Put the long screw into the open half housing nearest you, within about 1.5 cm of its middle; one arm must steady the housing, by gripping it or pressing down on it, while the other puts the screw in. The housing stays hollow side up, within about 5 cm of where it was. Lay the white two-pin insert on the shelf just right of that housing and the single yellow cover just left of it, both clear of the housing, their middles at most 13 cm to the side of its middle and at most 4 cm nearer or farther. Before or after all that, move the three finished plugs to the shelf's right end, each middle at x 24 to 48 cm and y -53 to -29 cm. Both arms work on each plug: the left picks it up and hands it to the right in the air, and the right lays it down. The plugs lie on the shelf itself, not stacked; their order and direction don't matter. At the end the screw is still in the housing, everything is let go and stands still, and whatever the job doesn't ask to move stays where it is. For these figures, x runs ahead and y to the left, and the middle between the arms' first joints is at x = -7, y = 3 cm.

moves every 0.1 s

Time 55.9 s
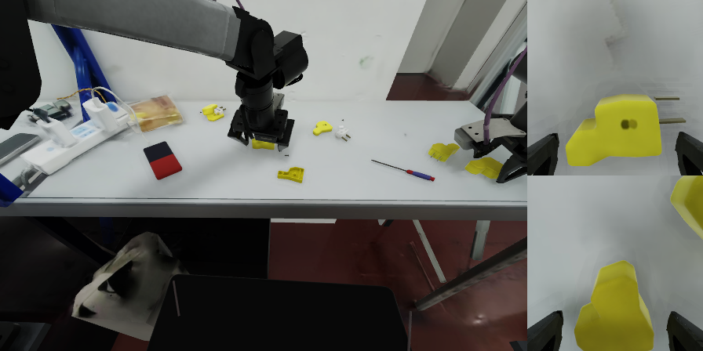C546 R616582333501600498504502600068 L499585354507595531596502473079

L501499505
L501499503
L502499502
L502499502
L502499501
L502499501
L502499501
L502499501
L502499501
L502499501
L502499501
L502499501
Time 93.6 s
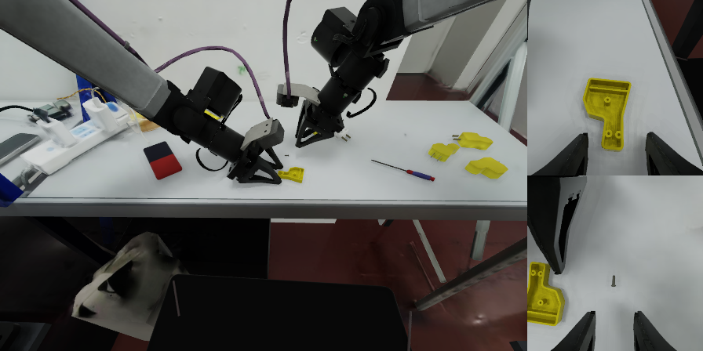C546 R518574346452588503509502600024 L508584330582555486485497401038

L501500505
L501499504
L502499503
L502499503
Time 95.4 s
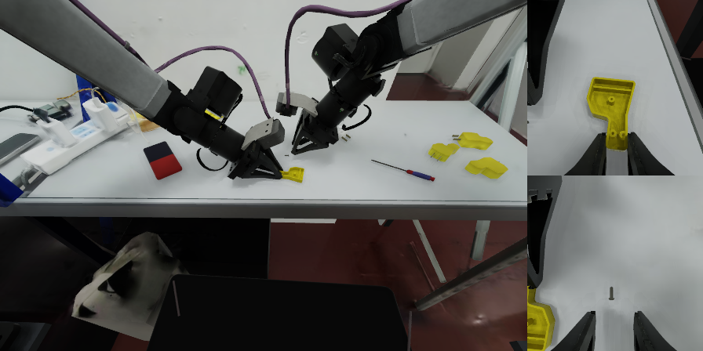C546 R516579347447584506514501599024 L508584330582556488487498401014

R490510500 L500500500500500500505
R492513498
R493511498
R493509499
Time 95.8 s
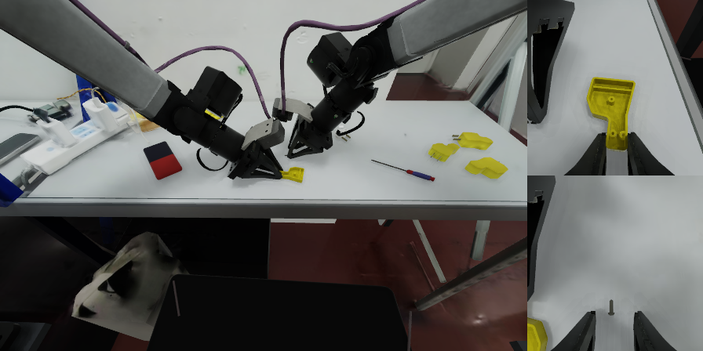C546 R514582347446584506514502599024 L508584330582556488487498401014

R492508500
R494506500
R495504500
R496504499
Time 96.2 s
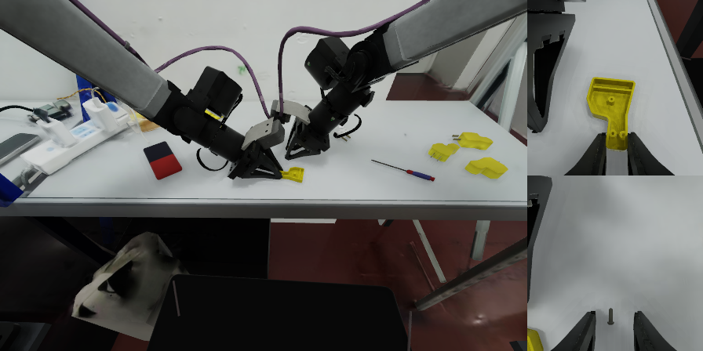C546 R512583347445583507514501599024 L508584330582556488487498401014

R497504499
R498504499
R498504498
R498504498
R498504498
R498504498
R498504498
R499503498
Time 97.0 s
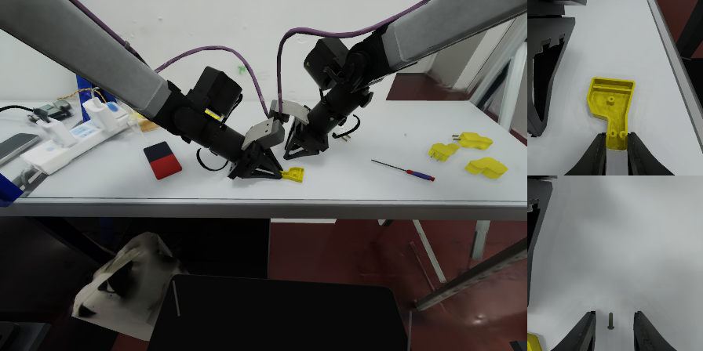C546 R512583347444583507514501599024 L508584330582556488487498401014

R500504499
R501504499
R502504499
R502503499
R502504499499500499476
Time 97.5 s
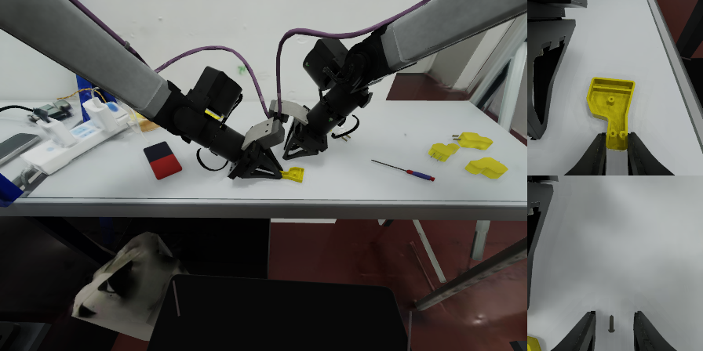C546 R511583347444583507514501599016 L508584330582556488487498401014

R502504499499500499476
R502503499500500499492
R503504499
R503504499
R503504499
R507487498
R511471498
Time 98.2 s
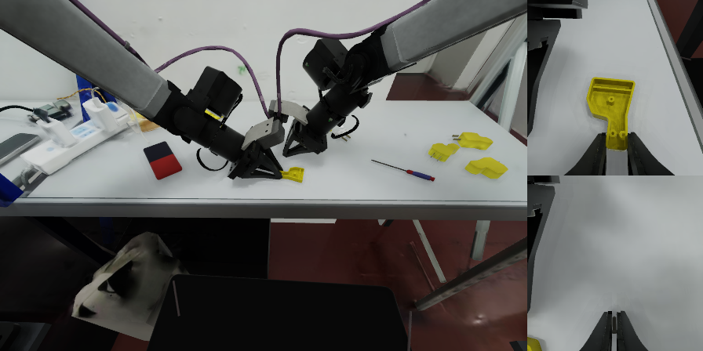C546 R511583347444583506513501599003 L508584330582556488487498401014

R517454492500499502498
R522438487501498506498
R522444479503496514498
R520459472504495519498
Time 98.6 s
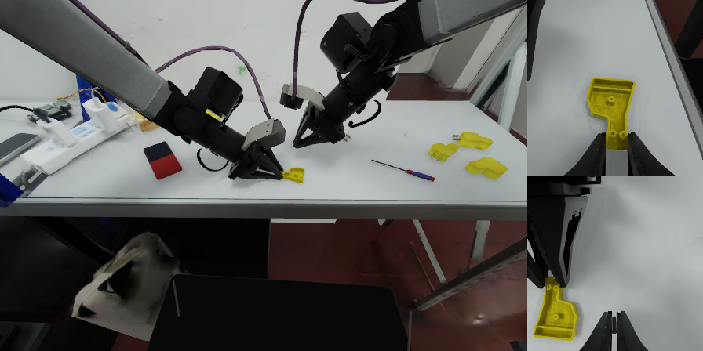C546 R517573341440580505513504599003 L508584330582556487486498401014

R513478478504495515498
R505489483505495516498
R500486490508495517498
R501484489508495518498
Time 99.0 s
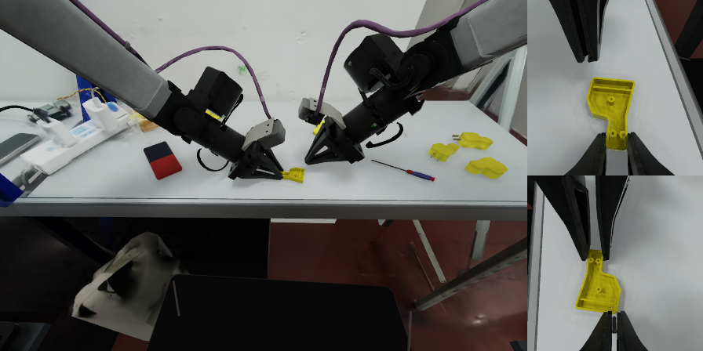C546 R522577332432573500510509599003 L508584330582556487486498401014

R499478497509496515498
R495477502510497514498
R494479503510497513498
R496483501508497512498
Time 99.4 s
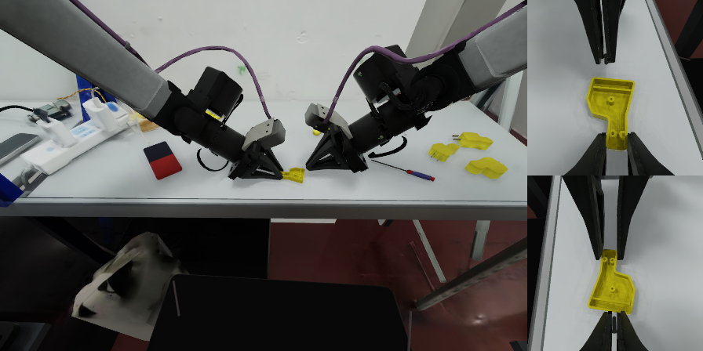C546 R522578330426567501507506600003 L508584330582556488486498401014

R496484501507498511498
R496485502506498511498
R497488501505499510498
R498490500504499510498
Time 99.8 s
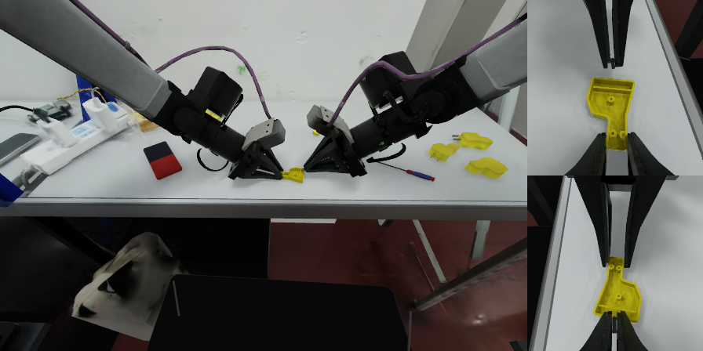C546 R521578329421561502505503600003 L508584330582556488486498401014

R499491501503499508498
R500491502503499506498
R501491503502500504498
R502494502501500503498
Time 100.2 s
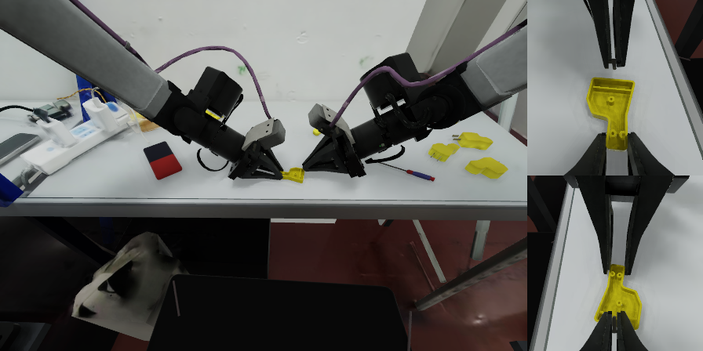C546 R520577329418558502504501600003 L508584330582556488486498401014

R503495501
R503495501
R503496501
R503496501
R503496501
R503496501
R503496501
R503496501
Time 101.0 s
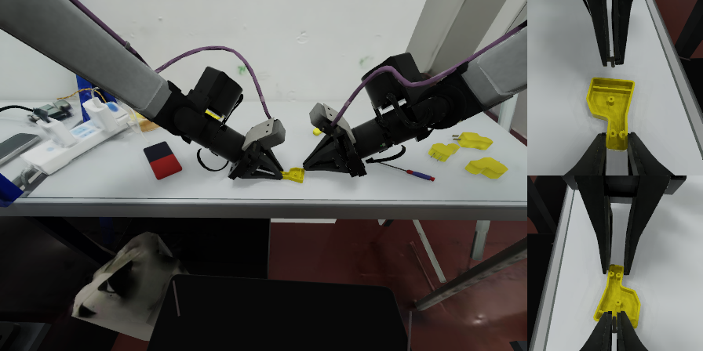C546 R520576329418557502504502600003 L508584330582556488486498401014

R502496500
R500496500
R500496500
R500496500
R500496500
R500496500
R500496501
R500496501
R493497502
R488499503
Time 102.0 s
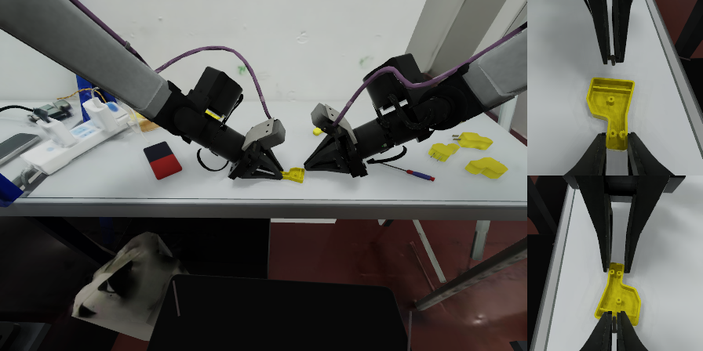C546 R521577329417556502504502600003 L508584330582556488486498401014

R485500503
R487501505
R488502505
R490503506
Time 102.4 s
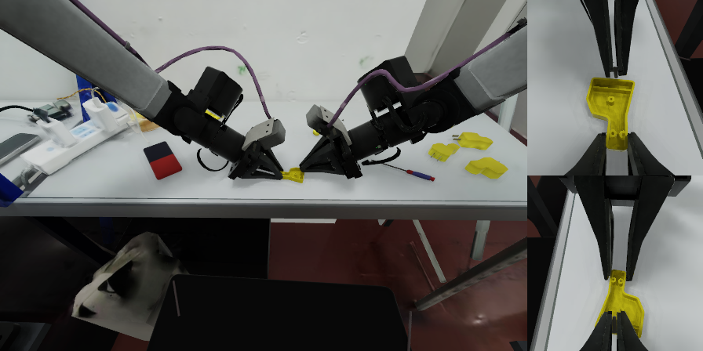C546 R518577329417556501504503600003 L508584330582556488486498401014

R489505506
R489506506503501499498
R489506506503501499498
R490504507503501499498
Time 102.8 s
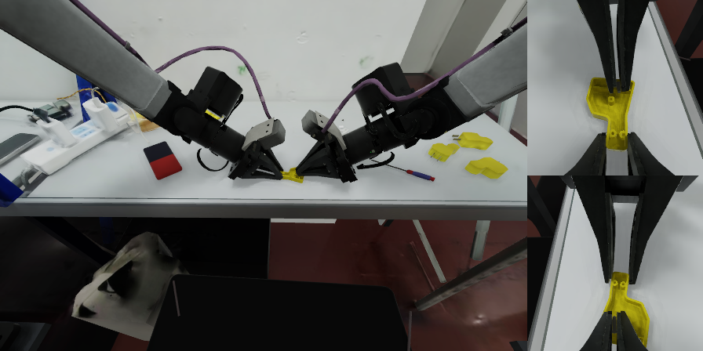C546 R517580328417556501504504600003 L508584330582556488486498401014

R492501508503501499498
R494499508503501499498
R495499507503501499498
R495500506503501499498
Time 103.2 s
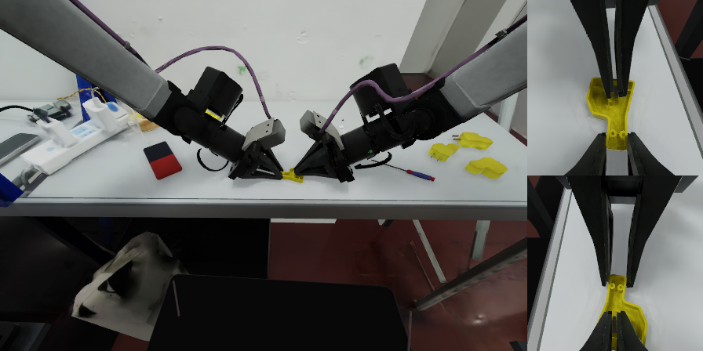C546 R516580329417556501504503600003 L508584330582556488486498401014

R495500506503501499498
R495500505
R496500505
R496500505
R496501505
R496501504
R496501504
R496500504
R496501504
R496501504
R496501504
R496501504
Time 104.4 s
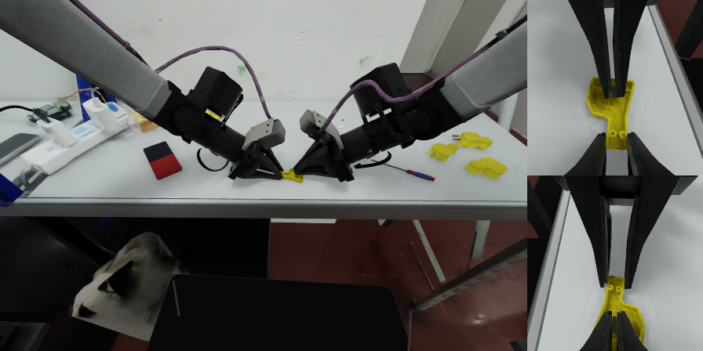C546 R516580329417555502504503600003 L508584330582556488487498401014

R495501505
R494501506
R497500505
R500500502
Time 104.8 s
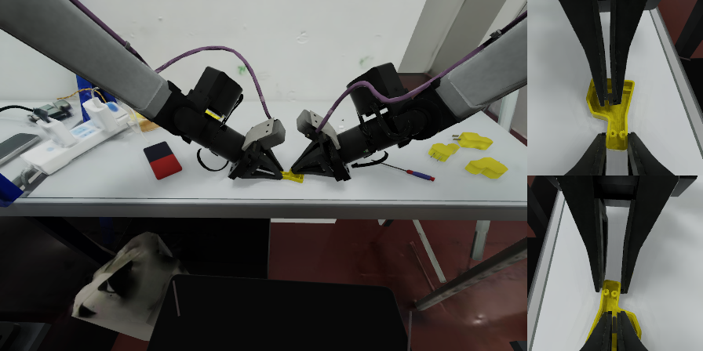C546 R515580330417556503504502600003 L508584330582556488487498401014

hold
hold
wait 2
R500500500500500500514
R500499500500500500511
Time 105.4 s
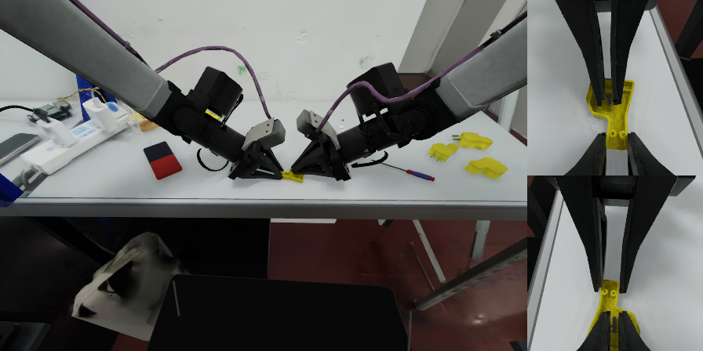C546 R515580330417556503504501600005 L508584330582556488487498401014

R500500499500500500508
hold
R510488499
R520477498
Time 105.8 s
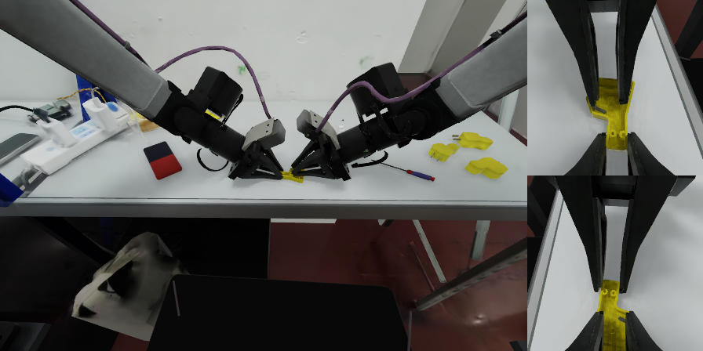C546 R515580330418557503505502600014 L508584330582556488487498401014

R522473496
R529467502
R532469504
R537472504499497501500
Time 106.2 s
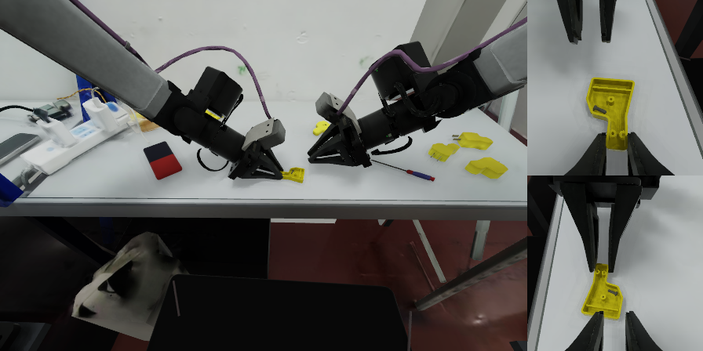C546 R524573333418557505507501600014 L508584330582556488487498401014

R532476506498500499500 L500500500500500500518
R524477508497503497500 L500500500500500500518
R518480510496508494500 L500500500500500500512
R518484512495513491500
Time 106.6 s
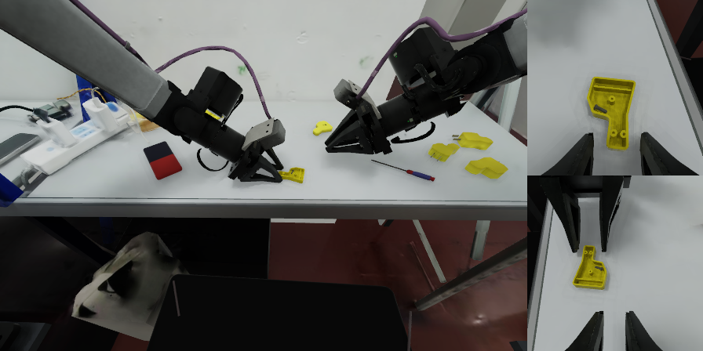C546 R531570336420560507511504599014 L508584330582556488487498401031

R520487515494516489508 L494486500
R521488518493518489508 L489472501
R518489516494516491505 L488467501
R517489515495515491508 L480460500500498500500
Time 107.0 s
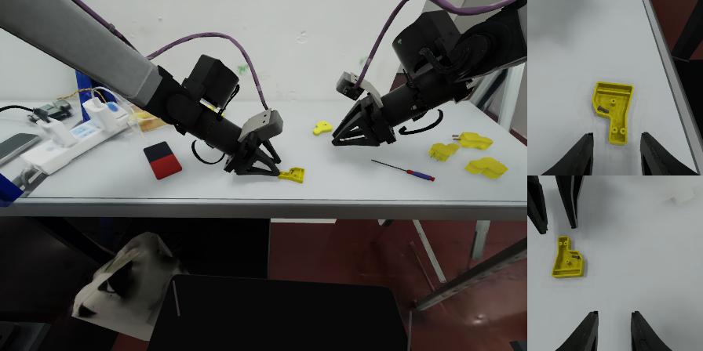C546 R535569341429569515528508596023 L506578331582556489488498401031

R517489514495515491508 L473462497499495502500
R517488515495515491505 L468466493497493504500
R519489518495518490509 L464472492496487506500
R522490520494520489508 L462477492495482508500
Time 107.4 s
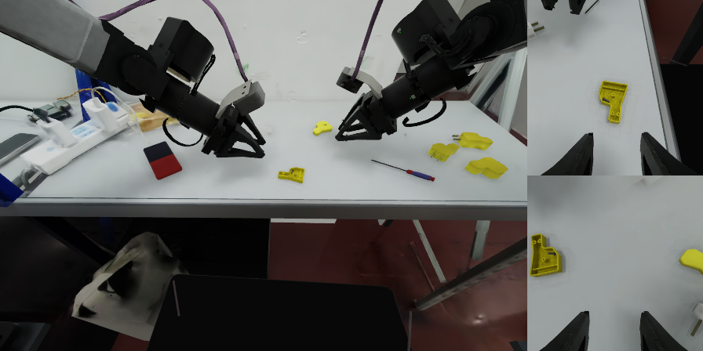C546 R539568345439576521542509591034 L497566330581558496496498400031

R523493522493522487512 L459483491493478510510
R524496523492523487508 L458485494493475511510
R524503521490523486512 L457487496493474511515
R525512518488524485508 L455490496493473512510
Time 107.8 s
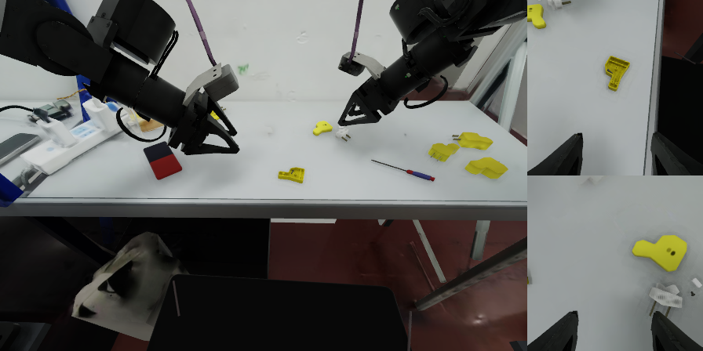C546 R543565354453583529560506580049 L486559327575565511518495402048

R524517516487524484507 L454492495492473512515
R522517515488524484500 L453494494492472512510
R519519513489523485500 L452496493492472512515
R515522510489523485500 L450497492492472512510
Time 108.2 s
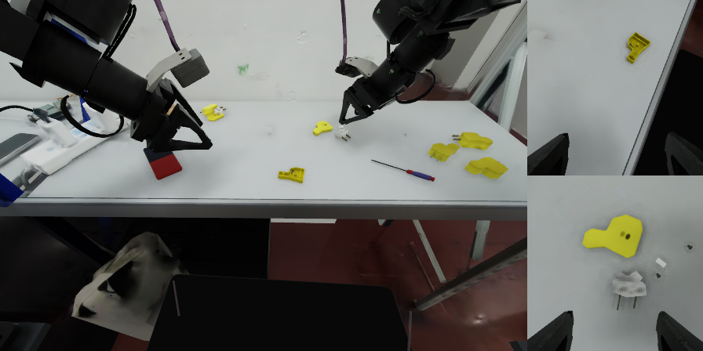C546 R547568361469590530575504566054 L475555325566572523539494408065

R511517503491517488500 L449499492492472513515
R508511498493511492500 L449501491492472513510
R508504495496506495500 L461505493493479510505
R506500497498503497500 L463509492493481509510
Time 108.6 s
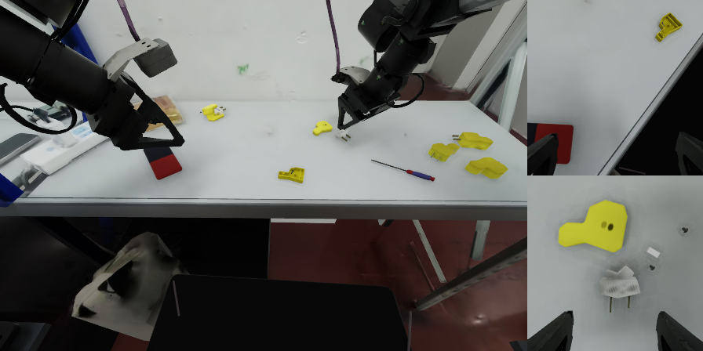C546 R548573362480594527583501555054 L462551323550579535562495421081

R504499498499502498500 L465510493493482509510
R504499498 L466508492494482508506
R503499498 L473505494496486506500
R503499498 L477508495497488506500
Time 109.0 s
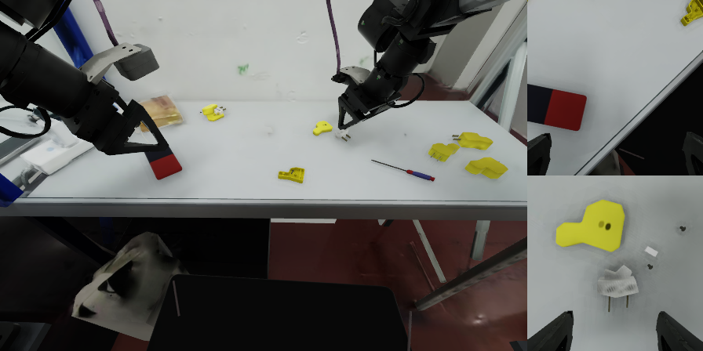C546 R548573362481594528584501554054 L455552321541583538571496430089

R503499498 L481512496497489506500
R503499498 L483513496497489505500
R503499498 L484512496497490505500
R502499498 L486510497498491504500
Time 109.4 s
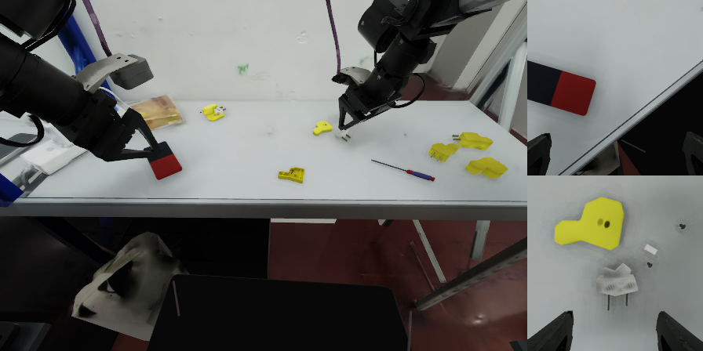C546 R549573362482595527584501554054 L451555321534586539578498437089

R502498499 L487508497498492503500
R501498500 L487509497498492503500
R500497501 L488507497499493503500
R500497501 L491505497499495503500
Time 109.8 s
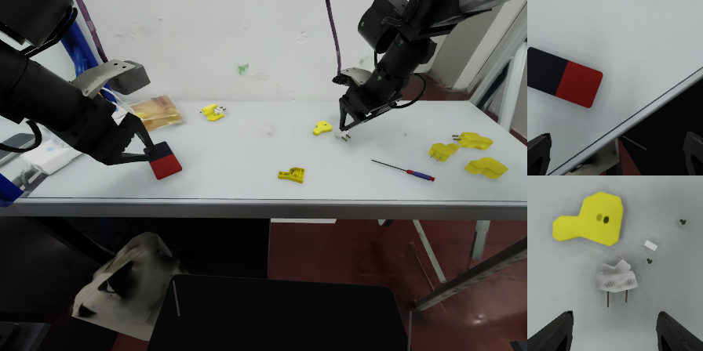C546 R549573361482595526584501554054 L449557320530587540581499442089

R500497501 L493504497500496502500
R500497501 L494503498500497502500
R500497501 L495503498
R500497501 L496502498
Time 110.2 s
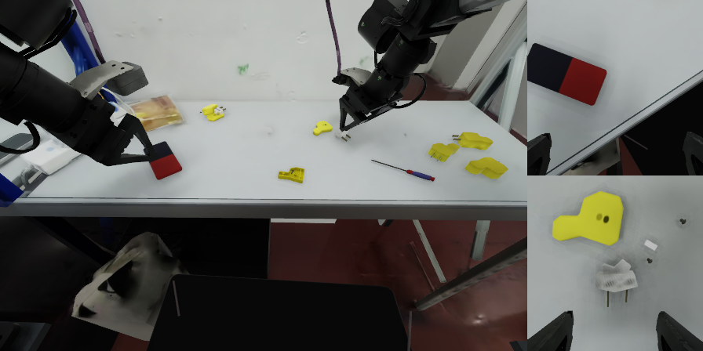C546 R549573361482595526584501554054 L448557320529587540582499443089

R500497501 L497502498
R500497501 L497502498
R500497501 L497502497
R500497501 L497502497
R500497501 L497502498
R499497501 L497502498
R500498502 L497502498
R500498501 L497502498
L497502498
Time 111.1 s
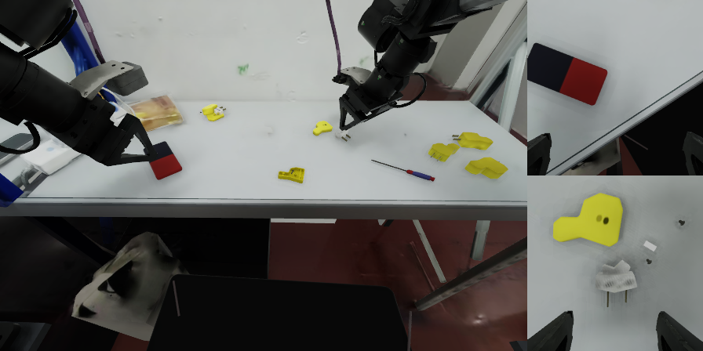C546 R549573361482595526584501554054 L448557320528587541583500444089

L497502498
L497502498
L498502498
L499501499
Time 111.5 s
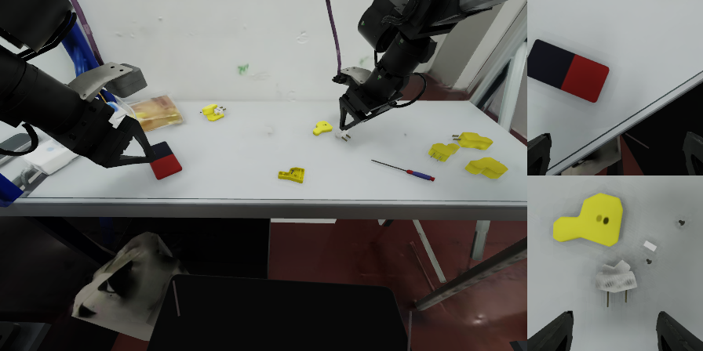C546 R549573361482595526584501554054 L447557320527587541583500444089

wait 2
R498507503500497500500
R497514505500495500500
R496519507500494500500
R496519507500495500500
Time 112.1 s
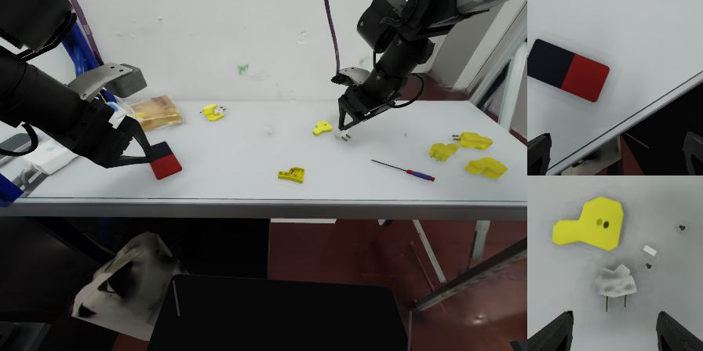C546 R549574362482595527583500555054 L447557320527587541583500444089

R495521505499496500500
R495519505499496500500
R494518506500497501500
R494518505500497501500
